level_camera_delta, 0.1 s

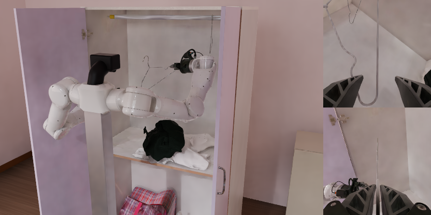R 60 324 1844, -72 13 68, 69 19 69, 6. L -172 528 1963, 93 -11 36, 30 80 -51, 43. Camera 944, 0 29 96, 100 0 0

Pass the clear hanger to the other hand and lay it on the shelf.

R500500500500500500494 L508498507500500499499
